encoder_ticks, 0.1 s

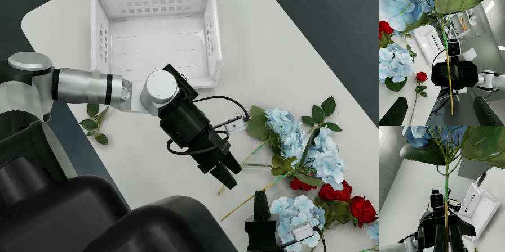R joints -21 -44 47 -99 -13 -33 -3, 309 -17 293, 51 85 16, 34 -2 -94, 3. L joints -22 51 -29 -102 132 44 127, 290 54 284, 14 -97 -18, -44 -22 87, 86. Camera 143 4 1174, 15 21 -97, 81 -58 0
1813,1550,2578,923,1901,1671,2012,3,1802,2628,1714,883,3546,2551,3488,86

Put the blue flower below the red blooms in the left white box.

1813,1550,2578,923,1901,1671,2013,0,1700,2528,1635,996,3559,2638,3464,86
